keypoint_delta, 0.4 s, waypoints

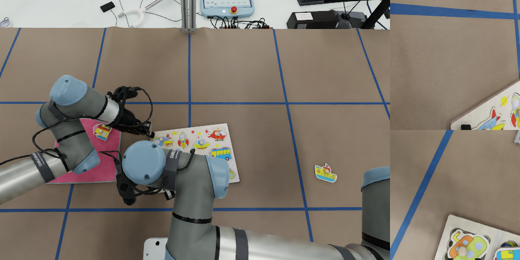R -88 649 68, 0 100 0, -43 0 90, 28. L -154 673 231, 52 85 -8, 84 -53 -13, 0. Camera 692, 1 94 35, 100 -1 0

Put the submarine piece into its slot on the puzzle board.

R492524496502501495499501504 L500500500496502500503498499
